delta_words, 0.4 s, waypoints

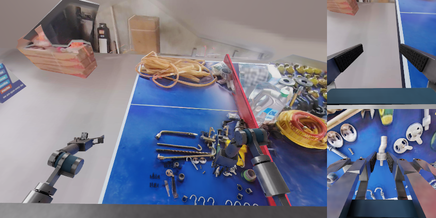R 314 875 340, 1 100 0, 95 -1 -32, 27. L -395 797 519, -1 69 72, 100 0 1, 93. Base. Camera 898, 1 73 69, 100 -2 0

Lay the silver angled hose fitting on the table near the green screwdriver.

R right 2 down 4 tipaway 0 open 14 L right 0 tipaway 0 B500500500
